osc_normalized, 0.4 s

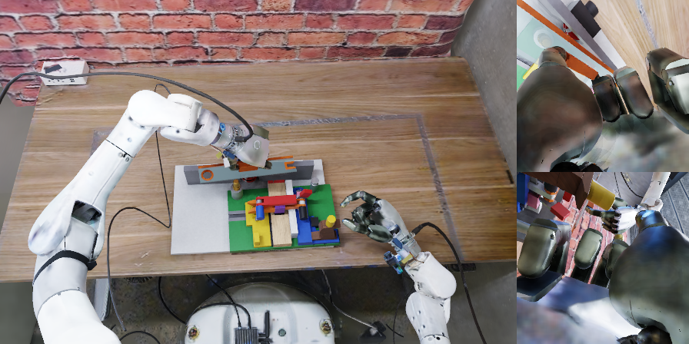R 391 -203 193, -1 87 49, -100 -1 -1, 29, tips 41 -141 240, 43 -179 240, 32 -140 150, 53 -143 142, 67 -149 120. L 540 25 185, 22 13 -97, 14 -98 -10, 47, tips -10 139 240, -10 199 239, 4 149 142, 22 154 132, 41 162 118. Camera 0 22 1123, 48 -2 -88, -5 -100 0

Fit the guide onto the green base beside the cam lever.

[0.000, 0.000, 0.000, 0.000, 0.000, 0.000, 0.35, 0.000, 0.000, 0.000, 0.000, 0.000, 0.000, 0.000, 0.000, 0.000, 0.000, 0.000, 0.000, 0.000, 0.000, 0.000, -0.024, -0.253, -0.093, 0.110, -0.029, -0.172, 1.00, 0.000, 0.000, 0.000, 0.000, 0.000, 0.000, 0.000, 0.000, 0.000, 0.000, 0.000, 0.000, 0.000, 0.000, 0.000]
